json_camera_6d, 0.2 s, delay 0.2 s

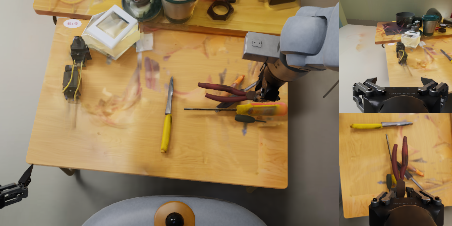R 198 -40 955, -9 28 96, 17 -94 29, 22. L -322 90 846, 19 -56 81, 97 25 -6, 102. Camera 979, 0 -34 -94
{"right": {"position": [0.198, -0.040, 0.955], "rotation": [-0.981, -0.192, -0.040, 0.173, -0.942, 0.289], "gripper": 0.022}, "left": {"position": [-0.322, 0.090, 0.846], "rotation": [0.169, -0.791, -0.587, 0.967, 0.250, -0.058], "gripper": 0.102}}

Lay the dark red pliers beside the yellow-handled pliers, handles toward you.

{"right": {"position": [0.113, -0.047, 0.964], "rotation": [-0.911, 0.308, -0.273, -0.346, -0.933, 0.102], "gripper": 0.002}, "left": {"position": [-0.322, 0.090, 0.846], "rotation": [0.169, -0.791, -0.587, 0.967, 0.250, -0.058], "gripper": 0.102}}
